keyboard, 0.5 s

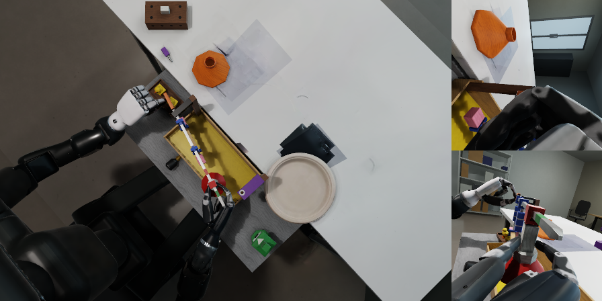R -37 996 -1, -34 -12 93, 93 -21 31, 17, tips -10 89 177, -15 129 188, -23 87 125, -40 84 125, -57 84 116. L -166 960 239, 93 23 28, 22 -97 4, 0, tips 21 106 167, 22 136 171, 26 104 118, 46 107 114, 62 108 107. Camera 1102, 0 100 10, 100 0 0

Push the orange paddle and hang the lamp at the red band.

R> a14 w26 x17 thumb 1 1 0
